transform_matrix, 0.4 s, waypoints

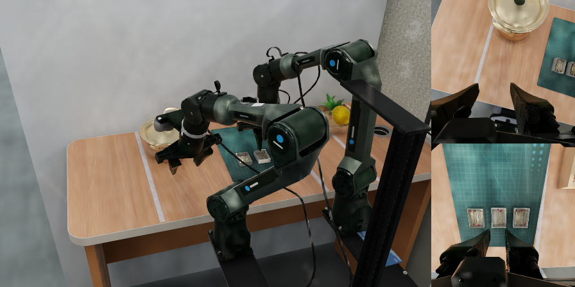R 271 -36 61, 0 0 -100, -4 -100 0, 26. L 168 219 112, 37 10 -92, 27 -96 0, 60. Camera -690 379 734, 81 -23 -54, -27 -96 0
right matrix: 0.999 -0.041 -0.005 0.271 -0.041 -0.999 -0.001 -0.036 -0.005 0.001 -1.000 0.061; gripper: 0.026
left matrix: 0.886 0.272 0.375 0.168 0.251 -0.962 0.105 0.219 0.389 0.001 -0.921 0.112; gripper: 0.060

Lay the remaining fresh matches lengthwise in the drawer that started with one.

right matrix: 0.999 -0.052 -0.006 0.249 -0.052 -0.999 0.007 -0.033 -0.006 -0.007 -1.000 0.065; gripper: 0.060
left matrix: 0.887 0.271 0.374 0.167 0.250 -0.963 0.104 0.219 0.388 0.001 -0.922 0.112
